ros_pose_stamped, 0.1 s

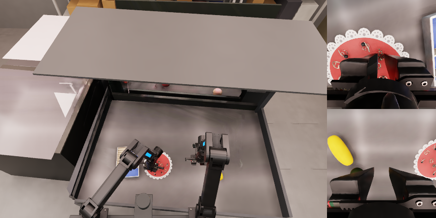R 298 -290 194, -2 0 -100, 1 100 0, 29. L 321 0 14, -2 1 -100, 26 97 0, 13. Camera -93 -47 1344, 57 -2 -82, -1 -100 2
right_pose: {position: {x: 0.2983, y: -0.2895, z: 0.1943}, orientation: {x: -0.006, y: -1.000, z: 0.000, w: 0.011}}
right_gripper: {position: 0.0293}
left_pose: {position: {x: 0.3211, y: 0.0004, z: 0.0143}, orientation: {x: -0.131, y: -0.991, z: -0.002, w: 0.008}}
left_gripper: {position: 0.0129}

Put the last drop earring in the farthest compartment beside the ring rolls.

right_pose: {position: {x: 0.2983, y: -0.2893, z: 0.1944}, orientation: {x: -0.006, y: -1.000, z: 0.000, w: 0.011}}
right_gripper: {position: 0.0305}
left_pose: {position: {x: 0.3182, y: 0.0024, z: 0.0300}, orientation: {x: -0.135, y: -0.991, z: -0.003, w: 0.010}}
left_gripper: {position: 0.0062}
